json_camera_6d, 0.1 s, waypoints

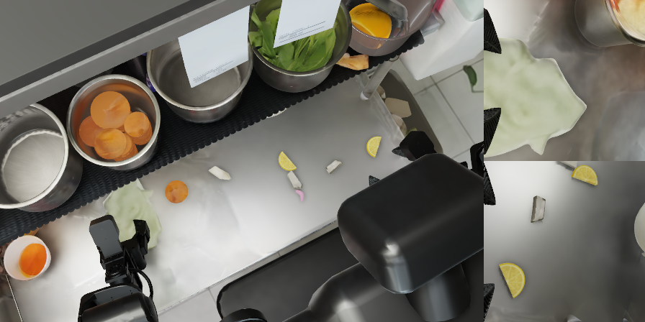R 317 8 1231, -41 -17 90, 68 -71 17, 79. L -277 154 1253, -22 -36 91, 93 -34 8, 55. Camera 1273, 0 -24 -97
{"right": {"position": [0.317, 0.008, 1.231], "rotation": [-0.608, -0.683, -0.406, 0.681, -0.711, 0.175], "gripper": 0.079}, "left": {"position": [-0.277, 0.154, 1.253], "rotation": [-0.282, -0.865, -0.414, 0.935, -0.345, 0.083], "gripper": 0.055}}

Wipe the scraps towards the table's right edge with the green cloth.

{"right": {"position": [0.317, 0.008, 1.231], "rotation": [-0.601, -0.687, -0.409, 0.687, -0.705, 0.175], "gripper": 0.080}, "left": {"position": [-0.281, 0.157, 1.261], "rotation": [-0.290, -0.872, -0.393, 0.933, -0.349, 0.086], "gripper": 0.051}}
